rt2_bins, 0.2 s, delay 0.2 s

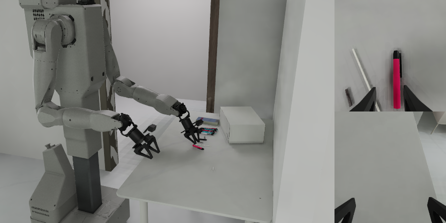R 597 -289 149, 79 -8 -61, 0 -99 12, 89. L 685 150 33, 57 -21 -79, -35 -94 0, 33. Base. Camera 1140 -1572 869, -33 88 -34, 94 35 0

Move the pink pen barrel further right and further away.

0 128 128 128 128 128 128 3 127 128 121 128 129 128 158 128 128 128
